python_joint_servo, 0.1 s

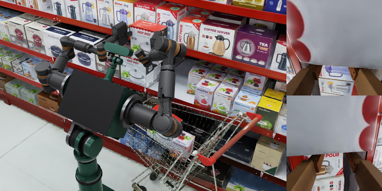R joints 86 110 -31 -82 33 69 33, 733 -7 448, 96 23 18, -18 0 98, 30. L joints -51 64 0 -116 -5 86 0, 729 226 444, 99 -7 11, 11 0 -99, 32. Base. Head 0 30. Camera -827 -906 1237, 69 46 -56, 55 -83 0
right.servo_j([1.495, 1.922, -0.549, -1.427, 0.569, 1.204, 0.582])
right.gripper.move(0.030)
left.servo_j([-0.894, 1.120, 0.000, -2.032, -0.086, 1.508, -0.004])
left.gripper.move(0.032)
base.move(0.000, 0.000, 0.000)
head.move(0.000, 0.522)

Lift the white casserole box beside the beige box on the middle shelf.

right.servo_j([1.485, 1.945, -0.541, -1.391, 0.577, 1.201, 0.566])
left.servo_j([-0.890, 1.084, -0.006, -2.048, -0.086, 1.488, 0.005])
left.gripper.move(0.031)
